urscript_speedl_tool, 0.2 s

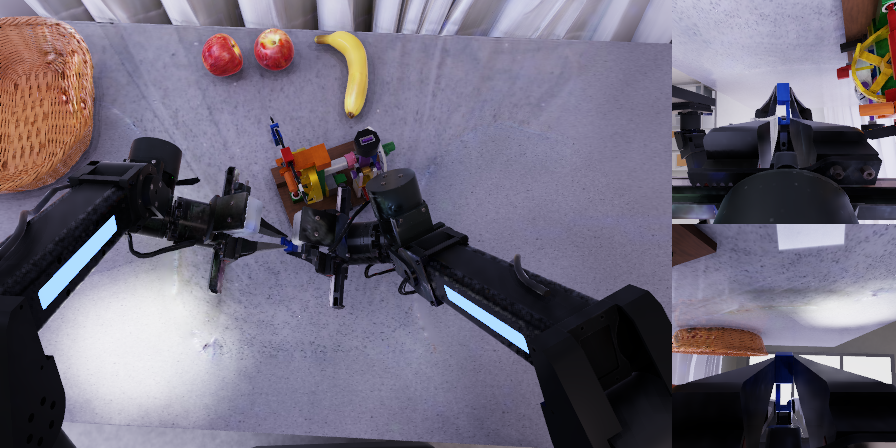R -60 650 194, -86 50 9, -8 3 -100, 14. L -83 616 195, 87 49 -5, 8 -5 100, 13. Camera 766, 0 94 34, 100 0 0

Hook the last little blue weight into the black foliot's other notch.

speedl(in_tool([0.001, -0.004, 0.001, 0.02, 0.02, -0.03]), a=5) # right
rq_move(255) # right
speedl(in_tool([0.000, 0.000, 0.000, 0.00, 0.00, 0.00]), a=5) # left
rq_move(255) # left
